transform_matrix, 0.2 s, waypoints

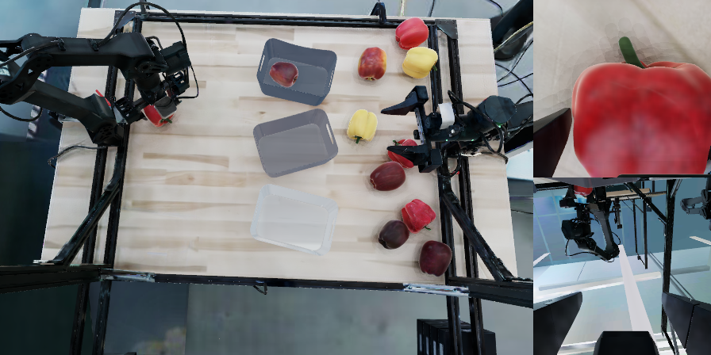R -34 -224 218, -8 99 9, -99 -9 10, 80. L 74 334 38, -9 10 -99, -65 75 14, 80. Camera -309 25 959, 21 1 -98, 3 -100 0
right matrix: -0.103 -0.991 -0.081 -0.034 0.080 -0.090 0.993 -0.224 -0.991 0.096 0.088 0.218; gripper: 0.080
left matrix: -0.754 -0.650 -0.095 0.074 -0.657 0.747 0.104 0.334 0.003 0.141 -0.990 0.038; gripper: 0.080

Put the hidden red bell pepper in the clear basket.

right matrix: -0.103 -0.991 -0.081 -0.034 0.079 -0.089 0.993 -0.224 -0.992 0.096 0.088 0.217
left matrix: -0.757 -0.645 -0.105 0.074 -0.653 0.749 0.108 0.334 0.009 0.150 -0.989 0.038; gripper: 0.032
